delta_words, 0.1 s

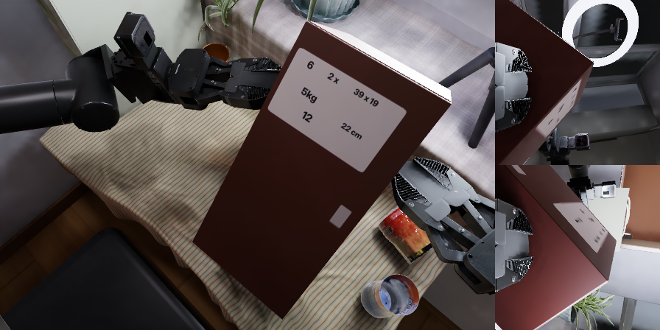R 211 439 188, -54 15 83, 82 -13 56, 0. L 40 436 328, 93 -26 -27, -25 8 -96, 0. Camera 768, 0 91 41, 100 0 0

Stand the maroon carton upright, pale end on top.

R left 18 up 5 near 5 tipaway 2 ccw 2 L left 5 up 10 near 18 tipaway 1 cw 1 tipright 2
